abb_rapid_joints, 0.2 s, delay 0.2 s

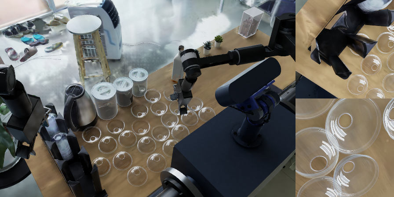R joints -8 54 -99 61 87 1, 448 -249 138, 33 -17 -93, 83 -41 37, 84. L joints -40 28 -93 78 -110 107, 423 388 452, 30 0 -95, 62 -76 20, 84. Camera -120 393 1114, 53 -42 -74, -62 -79 0
T_ROB_R: MoveAbsJ [-7.5,54.0,-99.4,61.4,87.1,0.8], vmax, fine, tool0;
T_ROB_R: g_MoveTo 84.4;
T_ROB_L: MoveAbsJ [-40.5,27.6,-93.5,78.0,-109.7,106.5], vmax, fine, tool0;
T_ROB_L: g_MoveTo 84.4;

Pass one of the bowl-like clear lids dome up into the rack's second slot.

T_ROB_R: MoveAbsJ [-9.1,55.9,-98.9,60.2,86.6,1.5], vmax, fine, tool0;
